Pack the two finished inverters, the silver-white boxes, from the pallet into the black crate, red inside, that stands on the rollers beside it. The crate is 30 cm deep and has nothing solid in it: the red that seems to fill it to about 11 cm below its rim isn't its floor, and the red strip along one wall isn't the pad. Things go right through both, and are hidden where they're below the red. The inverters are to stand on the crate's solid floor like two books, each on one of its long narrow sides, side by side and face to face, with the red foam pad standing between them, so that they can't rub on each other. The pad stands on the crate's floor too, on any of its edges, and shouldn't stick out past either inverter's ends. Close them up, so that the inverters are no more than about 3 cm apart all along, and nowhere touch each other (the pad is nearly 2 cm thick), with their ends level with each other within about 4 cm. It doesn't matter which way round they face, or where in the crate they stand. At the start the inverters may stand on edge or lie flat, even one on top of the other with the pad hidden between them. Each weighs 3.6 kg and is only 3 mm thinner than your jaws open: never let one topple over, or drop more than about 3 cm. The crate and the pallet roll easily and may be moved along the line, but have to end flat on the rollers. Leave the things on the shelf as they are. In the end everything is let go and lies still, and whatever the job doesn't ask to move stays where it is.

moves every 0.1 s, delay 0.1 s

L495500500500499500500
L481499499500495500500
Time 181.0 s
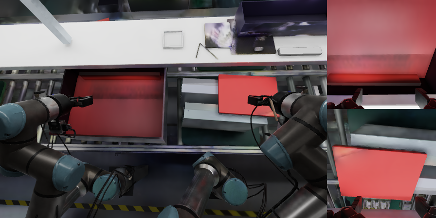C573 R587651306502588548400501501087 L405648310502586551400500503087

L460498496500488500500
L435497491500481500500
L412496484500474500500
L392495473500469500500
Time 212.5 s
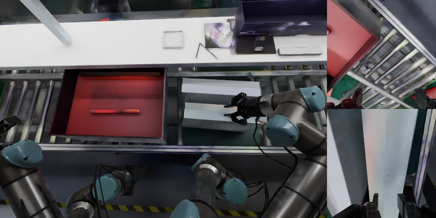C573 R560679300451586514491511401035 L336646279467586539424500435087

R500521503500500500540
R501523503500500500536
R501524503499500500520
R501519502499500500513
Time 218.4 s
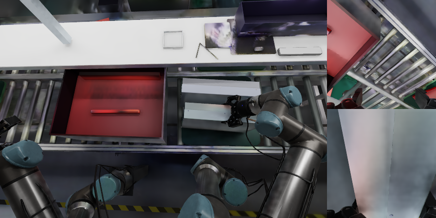C573 R561699301450587503492499400086 L336646279467586539424500435087

R500488502
R500484502
R499480502
R498476502
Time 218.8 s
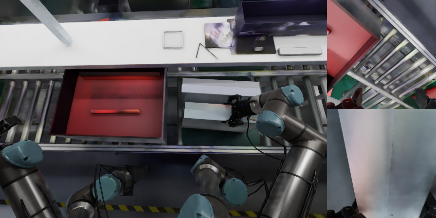C573 R561697301450587503492499400086 L336646279467586539424500435087

R497474502
R496473502
R495472502
R495472502
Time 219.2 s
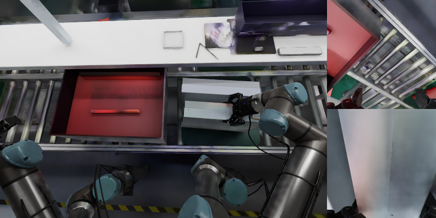C573 R560691301450587503492499400086 L336646279467586539424500435087

R495472502
R495472502
R495472502501499500490
R494472502
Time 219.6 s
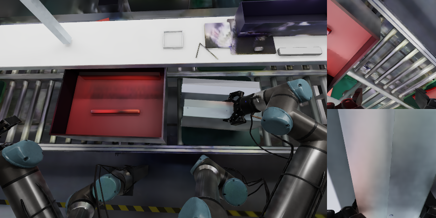C573 R559686301450587503492499400086 L336646279467586539424500435087

R494472502
R494472502
R494472502
R495472502
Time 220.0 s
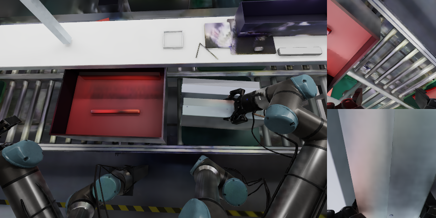C573 R558680301450587502493498400086 L336646279467586539424500435087

R495472502
R495472502502499500490
R494472502
R494473502
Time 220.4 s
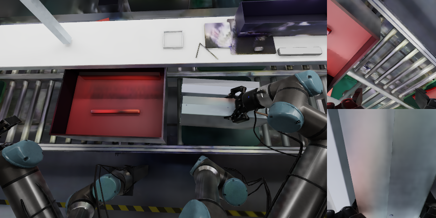C573 R557674301450587502493498400086 L336646279467586539424500435087

R494473502
R494473502
R494472502
R494472501
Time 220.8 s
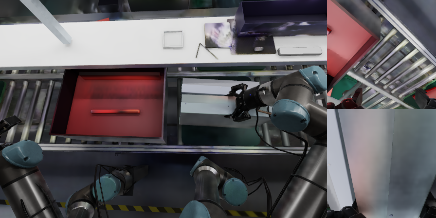C573 R555668301450587502494499400086 L336646279467586539424500435087

R494472501501499500490
R495472501
R495473502
R495473502
